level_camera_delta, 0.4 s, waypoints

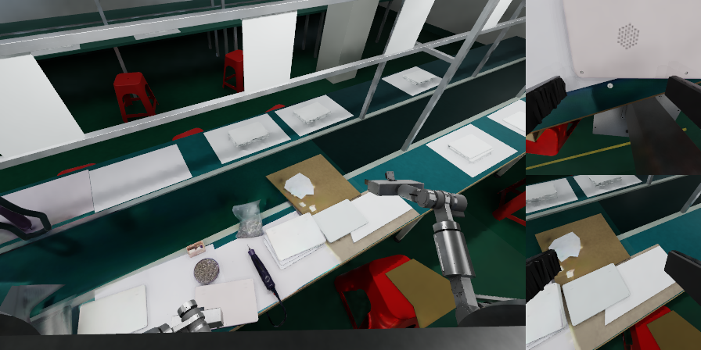R 506 799 673, 0 65 76, 100 -2 2, 96. L -200 1128 193, 2 100 0, 99 -2 17, 96. Base. Camera 1173, 2 75 66, 100 -2 0

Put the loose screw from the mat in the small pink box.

R500500500 L498503481500500502500 B500500501
